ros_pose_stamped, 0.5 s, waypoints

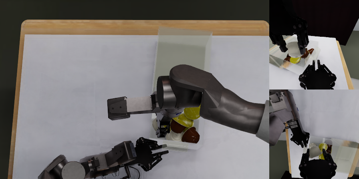R 337 -59 150, -4 10 -99, 100 5 -3, 50. L 275 -75 74, 26 -93 -26, -96 -27 0, 9. Camera 98 4 1235, 29 0 -96, 0 -100 0
right_pose: {position: {x: 0.3368, y: -0.0589, z: 0.1504}, orientation: {x: -0.688, y: -0.724, z: -0.023, w: 0.048}}
right_gripper: {position: 0.0503}
left_pose: {position: {x: 0.2748, y: -0.0751, z: 0.0744}, orientation: {x: 0.632, y: -0.482, z: 0.484, w: 0.367}}
left_gripper: {position: 0.0092}

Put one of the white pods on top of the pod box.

right_pose: {position: {x: 0.5215, y: -0.0884, z: 0.1608}, orientation: {x: -0.702, y: -0.709, z: -0.067, w: -0.022}}
right_gripper: {position: 0.0082}
left_pose: {position: {x: 0.2751, y: -0.0748, z: 0.0744}, orientation: {x: 0.632, y: -0.482, z: 0.484, w: 0.367}}
left_gripper: {position: 0.0000}
